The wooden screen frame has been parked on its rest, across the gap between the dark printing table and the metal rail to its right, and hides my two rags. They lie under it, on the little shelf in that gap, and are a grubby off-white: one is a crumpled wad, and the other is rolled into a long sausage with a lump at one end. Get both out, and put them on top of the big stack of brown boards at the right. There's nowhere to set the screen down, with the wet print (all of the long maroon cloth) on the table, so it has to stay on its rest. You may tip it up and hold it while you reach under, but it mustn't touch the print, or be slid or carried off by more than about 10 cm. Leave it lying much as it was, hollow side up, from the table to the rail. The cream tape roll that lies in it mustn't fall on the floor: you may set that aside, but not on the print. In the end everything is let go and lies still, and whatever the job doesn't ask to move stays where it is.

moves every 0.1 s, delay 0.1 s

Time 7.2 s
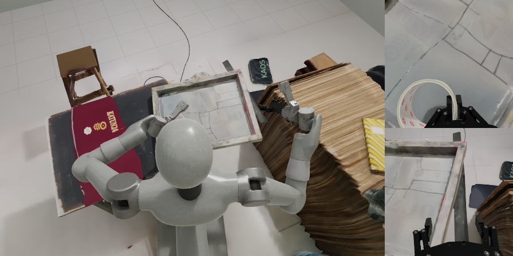C561 R597746425464560572590501544071e609748311 L490782412544577546575497434007e395734340

L484498507e491486500
L484498508500498501494
L485500507
L486500506500498501494
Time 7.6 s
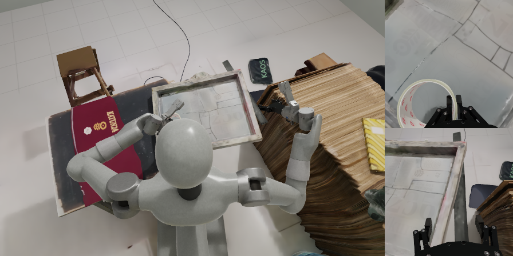C561 R597746425464560572590501544071e609748311 L485782414542578546577497436007e392731339

L489499505
L489498505e494490500
L487498506500499501494e493488500
L484499507
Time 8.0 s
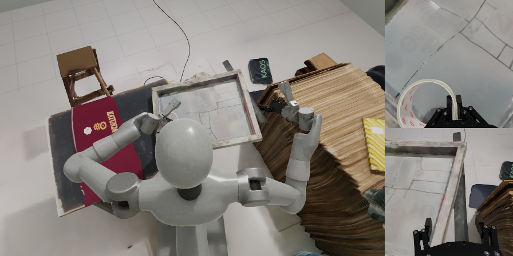C561 R597746425464560572590501544071e609748311 L479781416540578547578498438007e390728338

L486499506499498501494
L484500507
L485499507
L484498507500498501494
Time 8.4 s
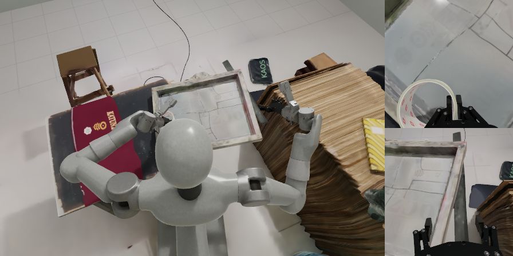C561 R597746425464560572590501544071e609748311 L474782418539579547579497439007e388725337

L484499506
L490499505e496491499
L489498506500498501494e496490500
L487498505
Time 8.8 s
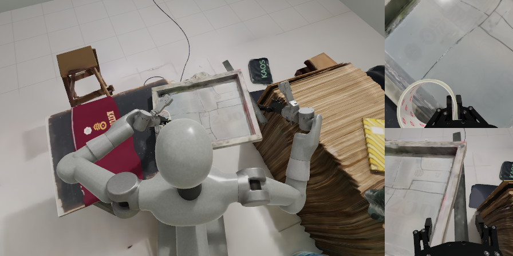C561 R597746425464560572590501544071e609748311 L470781420538580547580498440007e386723336

L484499506
L484500506499498501494
L484500506
L485499506
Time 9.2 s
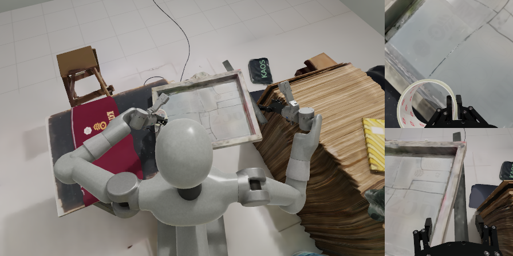C561 R597746425464560572590501544071e609748311 L464781422536581547581498442007e384721335

L484499507500498501494
L485499506
L490499504
L489499504500499501494
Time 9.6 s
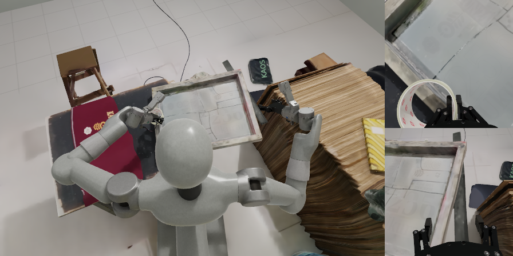C561 R597746425464560572590501544071e609748311 L459781423535581547582498443007e383720334

L487500505499498501494e497491500
L484500506e497490500
L484498507500498501494
L484499507
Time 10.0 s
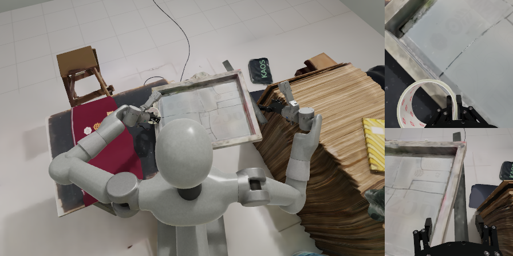C561 R597746425464560572590501544071e609748311 L453781425533582547583499445007e382717333

L485499506500499501494
L484499506499498501494
L485499506
L490499504
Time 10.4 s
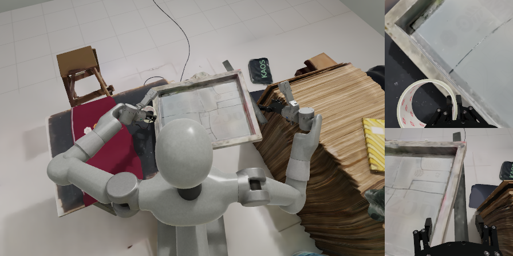C561 R597746425464560572590501544071e609748311 L448781427531582547584499446007e382716332

L489500504500499501494
L487501505
L484502506500498501494
L485502506
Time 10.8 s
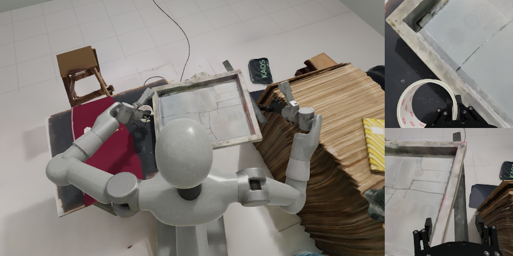C561 R597746425464560572590501544071e609748311 L443782429530583547585499447007e381715332

L485501506e499492500
L485501506499499501494e499492501
L484501506
L485501506500498501494
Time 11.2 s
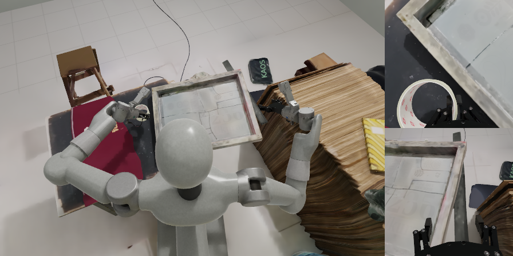C561 R597746425464560572590501544071e609748311 L437782430529584547585500448007e381713332

L491501504
L492504504
L491508504
L490511503
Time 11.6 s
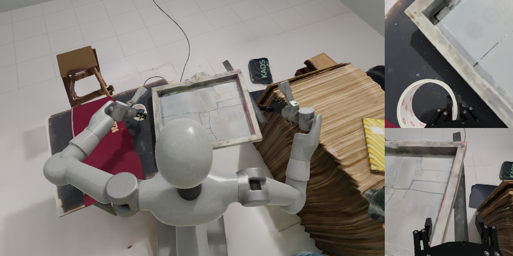C561 R597746425464560572590501544071e609748311 L433784432528583548586500449007e381713331

L490512503
L490512503
L491511503
L491512503
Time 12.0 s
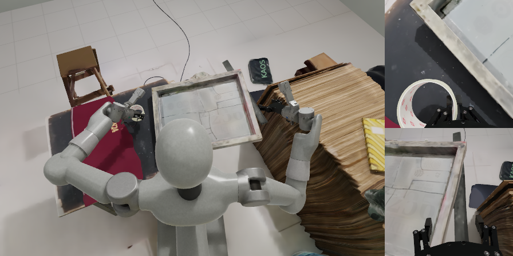C561 R597746425464560572590501544071e609748311 L429788433528584548586500449007e381714332

L492511504
L495513502
L498514501
L499516499
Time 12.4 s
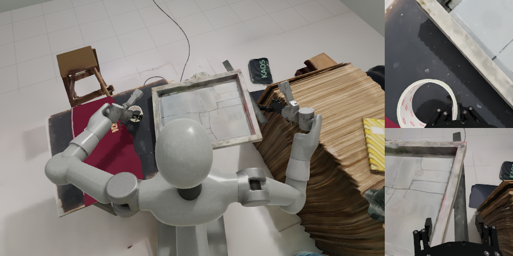C561 R597746425464560572590501544071e609748311 L427793434527583548586501449007e382715332

L500516500
L500516500
L500515500
L500515499
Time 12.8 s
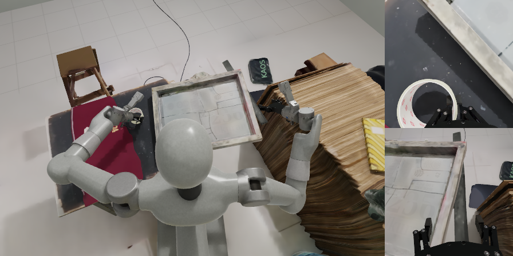C561 R597746425464560572590501544071e609748311 L426799435527583548586501450007e382717333

L501512499
L501509499
L500507500
L500504500500500500522
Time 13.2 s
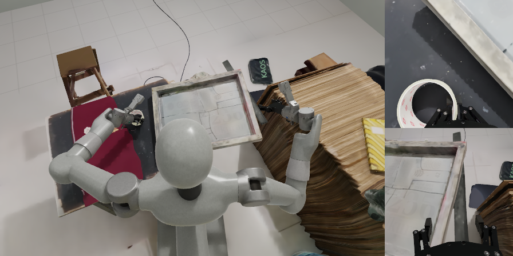C561 R597746425464560572590501544071e609748311 L427803434528584548586500449007e383718334

L501502500500500500522
L501500501500500500518
hold
hold
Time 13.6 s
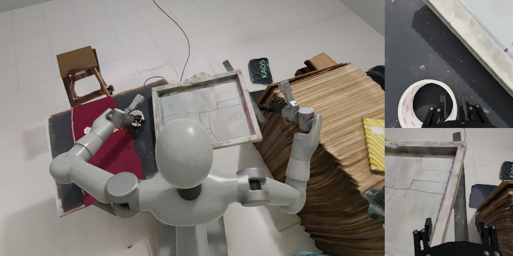C561 R597746425464560572590501544071e609748311 L427803434528584548586500449028e383718334

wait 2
L499479500
L498457499
L506442498501500500536
L516441494501500500536
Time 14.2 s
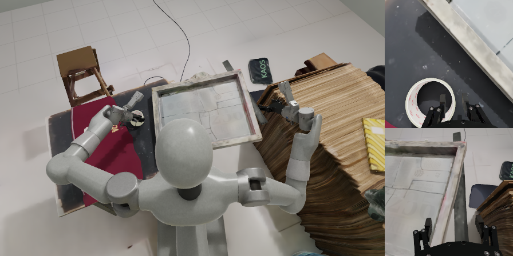C561 R597746425464560572590501544071e609748311 L427791433527584546586500450038e381715332

L513464496501501500525
L503486501502500500507
hold
hold
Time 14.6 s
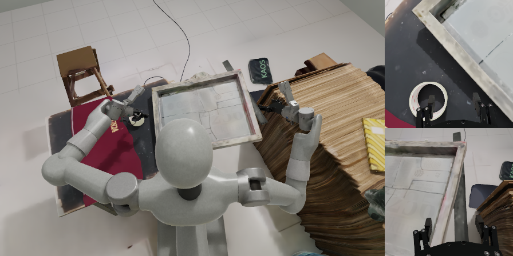C561 R597746425464560572590501544071e609748311 L430782432527584547586501450063e380712331

hold
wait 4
L506499498500502499507
L512499496500503499507
L514499495500503500505
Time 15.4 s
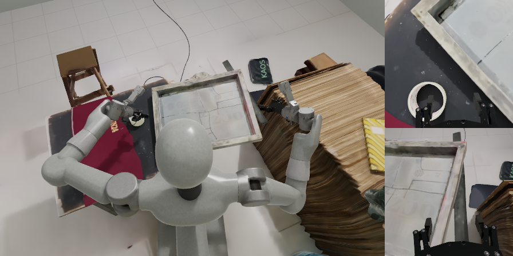C561 R597746425464560572590501544071e609748311 L432781431529583547585500448069e380712330

L515499495501503500500
L516498495501503499500
L512499497
L511499497500502499500
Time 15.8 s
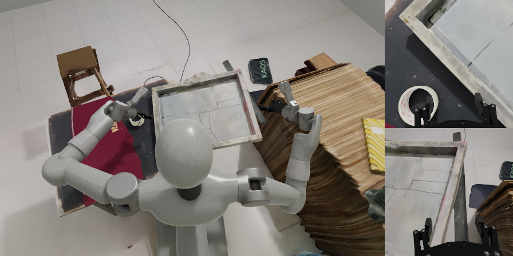C561 R597746425464560572590501544071e609748311 L437781430530583547584500446070e380712330

L514499496500503499500
L516498496501504499500
L517498496501503499500
L516499495501503500500
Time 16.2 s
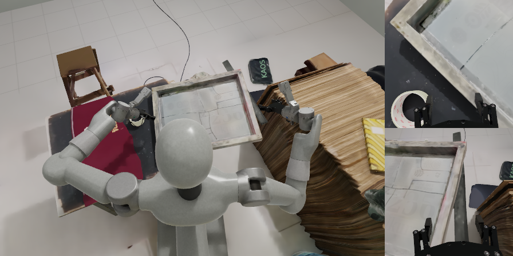C561 R597746425464560572590501544071e609748311 L443780429533582547582500442070e380712331

L516499495500503500500
L515499495500503499500
L513499496501503499500
L513499496501503499500
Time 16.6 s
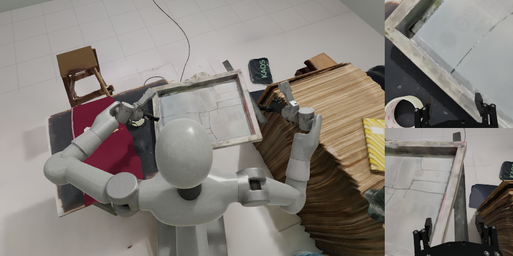C561 R597746425464560572590501544071e609748311 L448779427536581546579499439070e381713332

L515499495500503499500
L516498495500503500500
L516498495501503500500
L516498495501503499500
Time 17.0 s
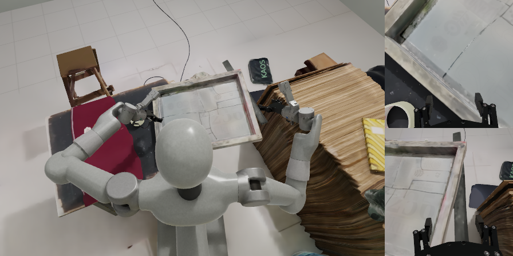C561 R597746425464560572590501544071e609748311 L454779425538581545577500436070e382713333

L516499495501503499500
L516499496501504499500
L514499496500503499500
L513499496500503499500
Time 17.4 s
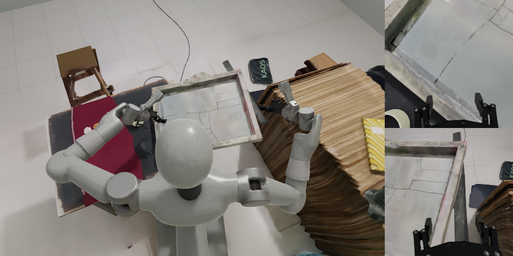C561 R597746425464560572590501544071e609748311 L459778424541579545575499433070e382714334

L514499495500503500500
L515499495501503500500
L516498495501503499500
L516499495500503499500
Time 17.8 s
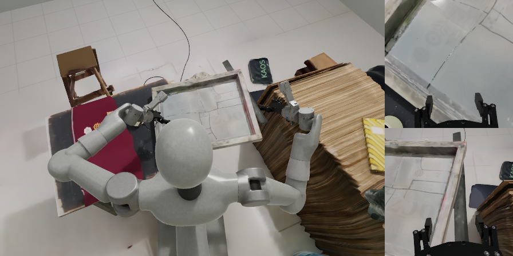C561 R597746425464560572590501544071e609748311 L465777422543579544572499431070e383714336

L516499495500503499500
L516498495501503499500
L513499496501503500500
L513499496501503500500
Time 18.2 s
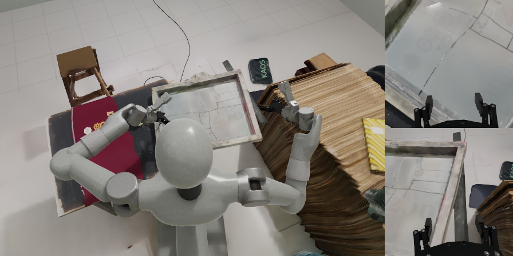C561 R597746425464560572590501544071e609748311 L470777421545578543570499428070e384715337

L514499495501503499500
L516498495500503499500
L516499495500503500500
L515499495501504500500
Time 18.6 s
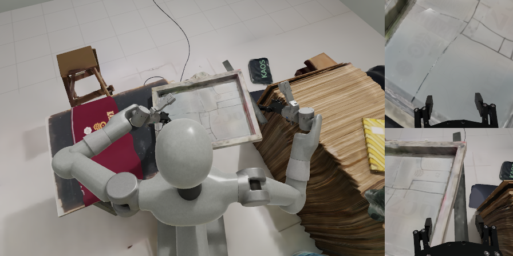C561 R597746425464560572590501544071e609748311 L476776419548577542567499425070e386716339

L515498495501504499500
L515498495500503499500
L514499495
L513500495501503500500
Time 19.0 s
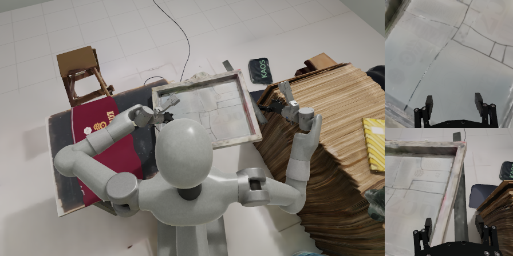C561 R597746425464560572590501544071e609748311 L481775418550576541564499423070e387716340

L514499495501504499500
L516499494500503499500
L516500494500503500500
L516500494501504500500
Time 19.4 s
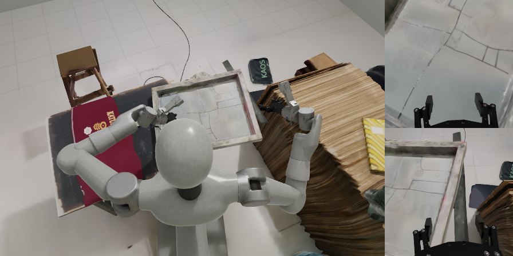C561 R597746425464560572590501544071e609748311 L487775416553575539561499421070e389717343

L515499495501503499500
L515499494500503499500
L513500494
L513500495501503500500
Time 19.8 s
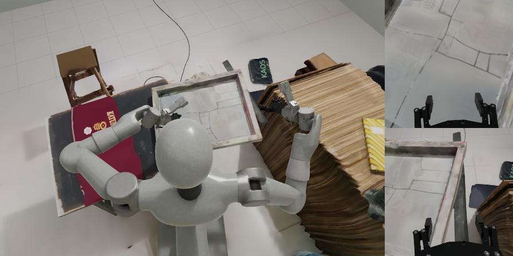C561 R597746425464560572590501544071e609748311 L492774414555574538558499418070e391718345

L514500495501503500500
L516500494500503499500
L516501494500503499500
L515501494500503499500
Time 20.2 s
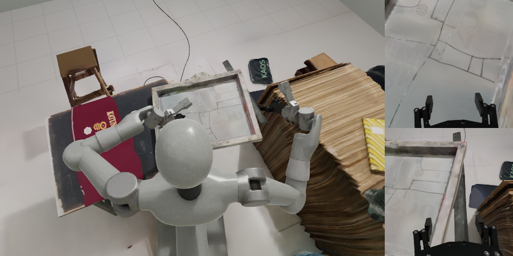C561 R597746425464560572590501544071e609748311 L498773413557573537555500416070e393719347

L515501494501503500500
L515501495501503500500
L513501495
L512501495500503500500
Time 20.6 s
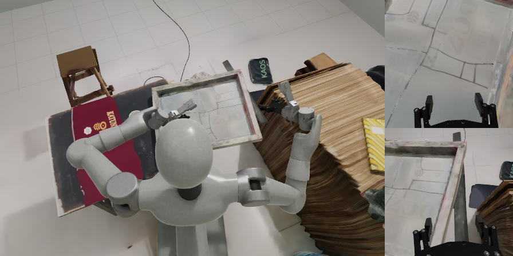C561 R597746425464560572590501544071e609748311 L504773411559573536552501415070e396720349

L513502495500503500500
L515502495500503500500
L515501495501503499500
L514501495
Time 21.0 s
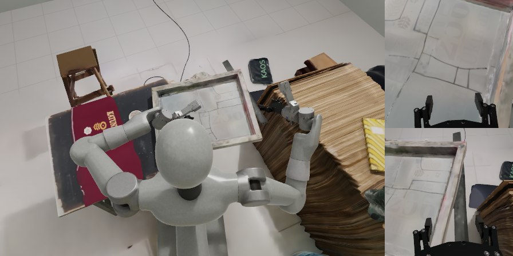C561 R597746425464560572590501544071e609748311 L509773410561572534548501413070e399721351

L514502494500502500500
L516502493500503500500
L513502495
L512503496500503500500
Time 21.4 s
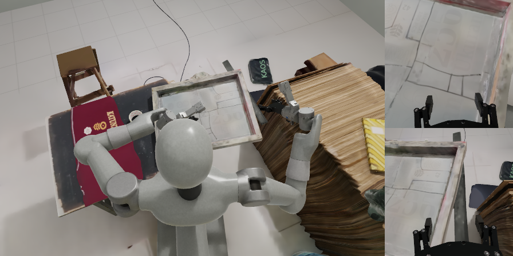C561 R597746425464560572590501544071e609748311 L515773408562571533546501411070e402722353

L513503495500503500500
L514502495501503500500
L515502495
L515502495500502499500
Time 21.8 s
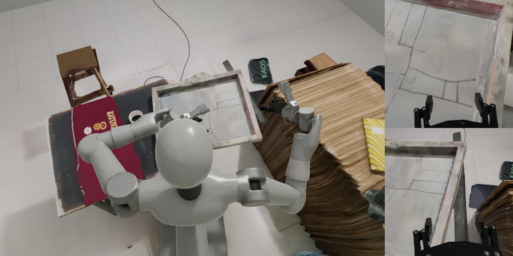C561 R597746425464560572590501544071e609748311 L520773406564570532543502410070e405723355

L515502494500503499500
L514503494
L512503495500502500500
L513502495500503500500
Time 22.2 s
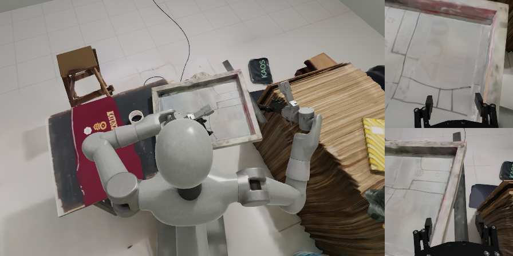C561 R597746425464560572590501544071e609748311 L525774405565569530541501409070e408724357

L514502495
L515502494501503500500
L514502494501503500500
L514502494500503500500
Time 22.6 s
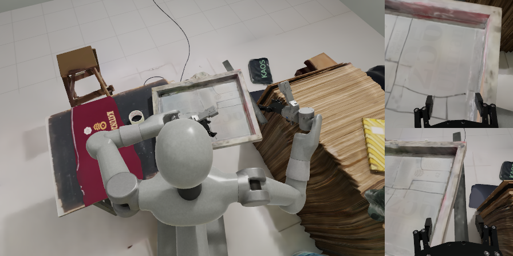C561 R597746425464560572590501544071e609748311 L531774403567569528537502407070e412724359

L515502495500503499500
L515502495
L512502495501502500500
L513502494
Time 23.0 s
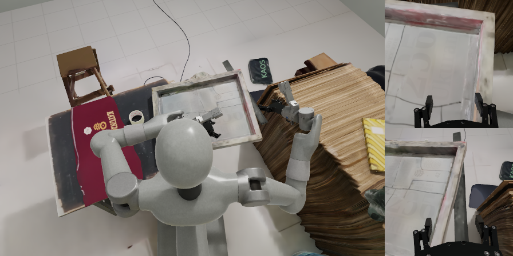C561 R597746425464560572590501544071e609748311 L537774401568568527535502406070e416725361

L513503495501503500500
L515502494500503500500
L514502495500503500500
L515502495
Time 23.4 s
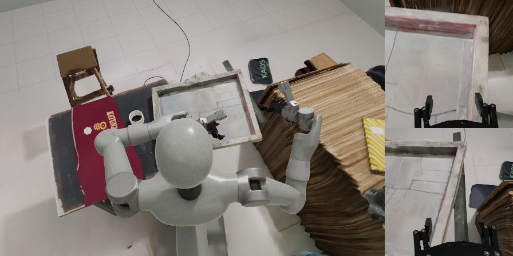C561 R597746425464560572590501544071e609748311 L542774399570567525531503405070e420726362

L514502495501502500500
L515502494501503500500
L512502495
L512502496500502500500
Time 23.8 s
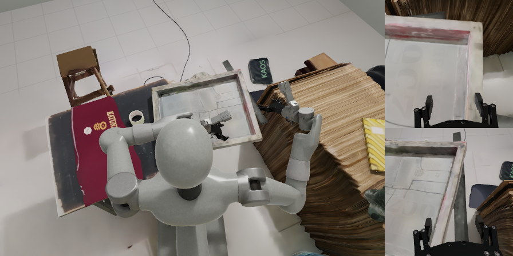C561 R597746425464560572590501544071e609748311 L547775398571567523529503404070e424726363

L513502496501503499500
L515502495501503499500
L515502494
L515502494500503500500
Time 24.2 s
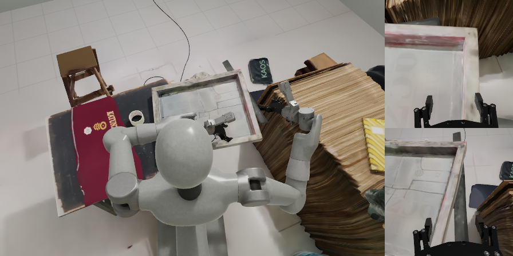C561 R597746425464560572590501544071e609748311 L553775397572566522526504404070e428726364

L514503494500503500500
L514502495501503500500
L513501495
L512502496501502500500
